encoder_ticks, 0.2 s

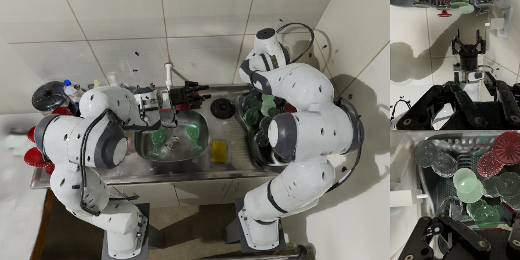R joints 9 3 -12 -122 -20 125 -84, 553 -391 247, 2 -29 -96, -100 0 -2, 81. L joints -24 6 6 -136 -111 105 142, 480 -89 322, 14 -99 0, 99 14 -1, 45. Camera -153 5 1174, 46 -3 -89, -5 -100 0
2153,2077,1906,661,1826,3473,1092,81,1771,2115,2111,500,780,3245,3668,45

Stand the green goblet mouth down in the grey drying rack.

done
